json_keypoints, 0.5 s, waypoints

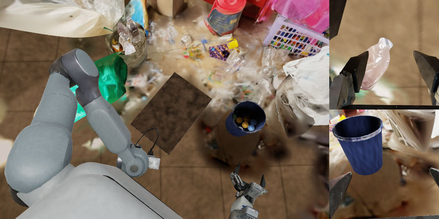R 377 -264 218, 89 13 -44, 14 -99 0, 101. L 140 169 114, 7 19 -98, -88 -44 -15, 60. Camera 141 6 1193, 23 17 -96, 59 -81 0
{"right": {"points": [270.0, -278.8, 271.1, 368.2, -203.4, 218.5, 385.3, -323.6, 218.3]}, "left": {"points": [131.3, 146.3, 231.1, 104.4, 151.0, 107.7, 174.7, 186.4, 119.4]}}

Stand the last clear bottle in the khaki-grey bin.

{"right": {"points": [270.0, -278.7, 270.9, 368.4, -203.6, 218.3, 385.2, -323.8, 218.0]}, "left": {"points": [129.4, 163.1, 183.7, 103.3, 191.7, 63.3, 182.6, 190.2, 72.2]}}
